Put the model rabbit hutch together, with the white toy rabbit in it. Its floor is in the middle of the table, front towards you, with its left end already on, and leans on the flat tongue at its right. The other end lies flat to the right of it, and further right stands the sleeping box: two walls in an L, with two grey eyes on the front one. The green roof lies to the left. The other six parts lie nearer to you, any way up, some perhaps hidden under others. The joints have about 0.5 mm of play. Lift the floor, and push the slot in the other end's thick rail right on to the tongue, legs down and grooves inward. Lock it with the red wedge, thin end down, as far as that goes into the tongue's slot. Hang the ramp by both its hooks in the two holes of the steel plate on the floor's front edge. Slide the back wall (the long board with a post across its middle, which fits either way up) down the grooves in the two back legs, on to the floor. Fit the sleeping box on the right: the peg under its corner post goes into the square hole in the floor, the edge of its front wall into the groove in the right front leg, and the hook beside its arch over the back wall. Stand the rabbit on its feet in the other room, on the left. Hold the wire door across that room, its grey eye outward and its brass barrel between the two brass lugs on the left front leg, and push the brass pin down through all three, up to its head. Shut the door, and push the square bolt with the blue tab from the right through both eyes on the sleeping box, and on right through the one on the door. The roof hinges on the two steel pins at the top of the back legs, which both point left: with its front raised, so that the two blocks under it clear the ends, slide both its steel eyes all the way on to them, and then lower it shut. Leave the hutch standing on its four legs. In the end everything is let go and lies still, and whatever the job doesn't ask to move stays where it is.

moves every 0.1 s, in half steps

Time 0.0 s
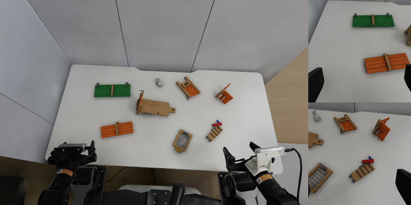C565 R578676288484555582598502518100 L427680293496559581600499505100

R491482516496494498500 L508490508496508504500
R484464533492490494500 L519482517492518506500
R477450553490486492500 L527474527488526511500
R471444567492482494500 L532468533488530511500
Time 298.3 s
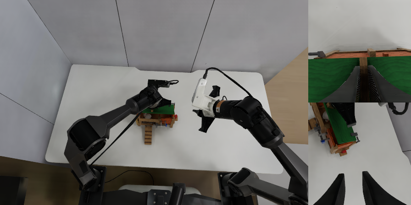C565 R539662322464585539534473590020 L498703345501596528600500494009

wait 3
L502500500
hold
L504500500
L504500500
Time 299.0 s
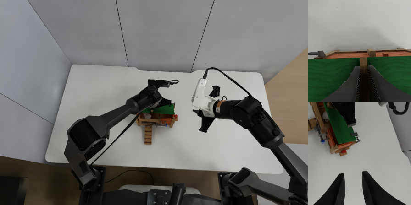C565 R539662322464585539534473590020 L498703345501596529600501494009

L506500500
L506500500
L506500498
L506500498
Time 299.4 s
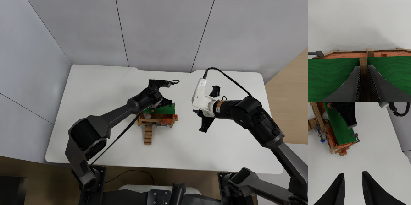C565 R539662322464585539534473590020 L499703345501596528600501494009

L506500500
L506500500502500498492
L506498500
L504498500
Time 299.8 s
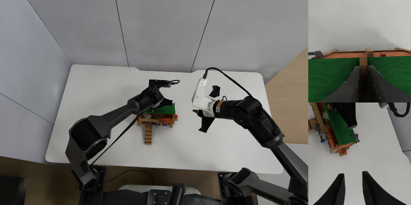C565 R539662322464585539534473590020 L499703345501596528600501495009

L504500500
L504500500
L504500500
L504500500
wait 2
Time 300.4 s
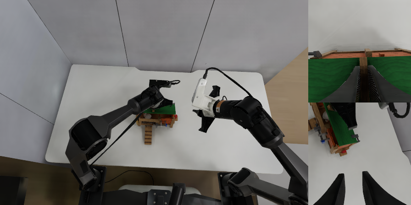C565 R539662322464585539534473590020 L499703345501596529600500494009

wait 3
L502498500
L506500500
L510500500
L512498499
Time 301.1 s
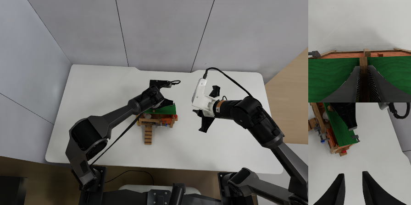C565 R539662322464585539534473590020 L500703345502596529600500494009

L514498499
L514498499
L514498499
L514498499
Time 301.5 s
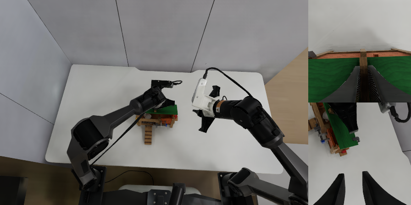C565 R539662322464585539534473590020 L502703345502596529600500494009

L510498500
L506498500
L504498500
L504498500
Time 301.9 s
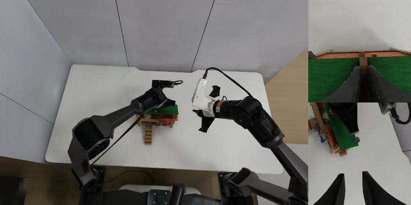C565 R539662322464585539534473590020 L502703345501596529600500494009

hold
hold
hold
hold
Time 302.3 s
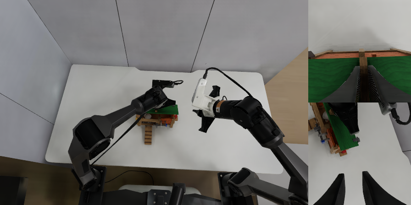C565 R539662322464585539534473590020 L502703345501596529600501495009

hold
L500502498512500497492
L500504494524500497492
L500508490534500494492
L500510490538500494492
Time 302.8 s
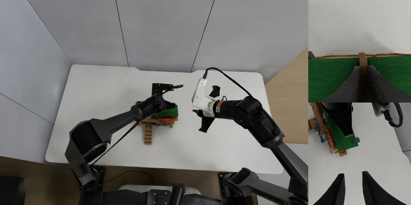C565 R539662322464585539534473590020 L502704344501592539600501495009

L500506492526500495492
L500506494526500497492
L498508494528500497492
L500510492530498495492
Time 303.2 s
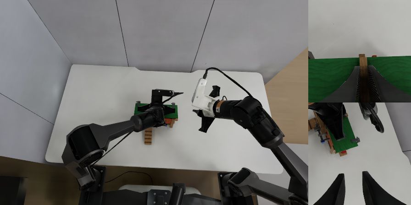C565 R539662322464585539534473590020 L502705343502583556600501495009

L498510494528500497492
L498508496522500497492
L498508498516500497492
L498506498510500498492
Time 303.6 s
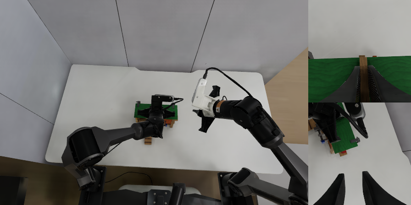C565 R539662322464585539534473590020 L502706342503576565600501495009

L498504500
L498504500
L498504500
L498504500
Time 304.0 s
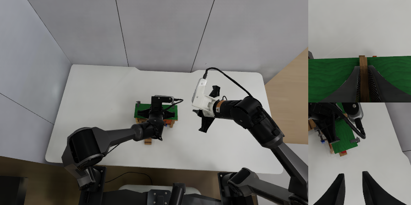C565 R539662322464585539534473590020 L502706342503574567600500495009

L498504500
L498504500
hold
hold
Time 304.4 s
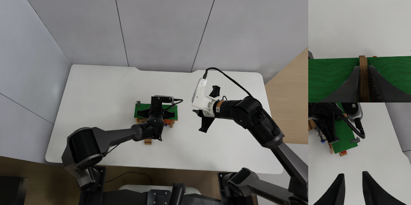C565 R539662322464585539534473590020 L502706342504574567600500495009

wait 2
L498502500498500500514
L498502500498500500513
L498502500498500500509
L490500502
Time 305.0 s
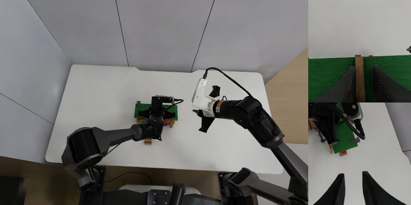C565 R539662322464585539534473590020 L504706342506574567600498493020

L490500500
L492500502
L492476490
L489454477
